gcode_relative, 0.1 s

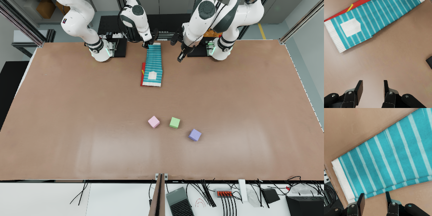R -62 -108 76, -21 6 -98, 91 -36 -22, 40. L 239 146 261, -19 -14 -97, -83 55 8, 40. Camera 824 29 937, -33 -2 -94, 0 100 -2

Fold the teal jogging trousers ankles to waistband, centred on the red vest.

T1 G91 G1 X-18.9 Y5.0 Z-2.5 A-0.5 B-2.4 C3.8 S40.5
T2 G91 G1 X19.8 Y16.2 Z8.1 A-1.0 B-0.6 C3.4 S40.2
